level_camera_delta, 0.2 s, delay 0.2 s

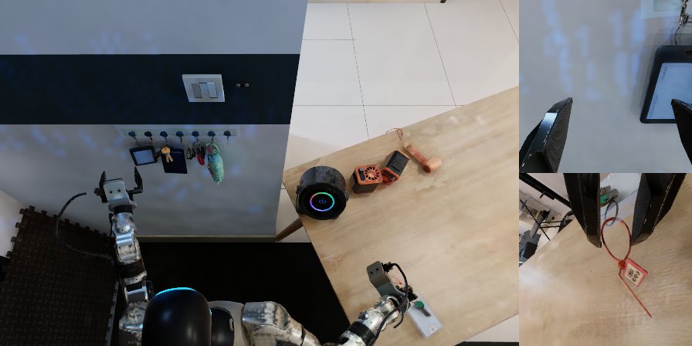R 417 1061 153, 61 69 39, -63 72 -28, 23. L -403 894 453, -22 -5 98, 97 12 22, 80. Camera 1121, -1 89 45, 100 1 0

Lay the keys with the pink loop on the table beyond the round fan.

R507533489498503498477 L500500500500500500500
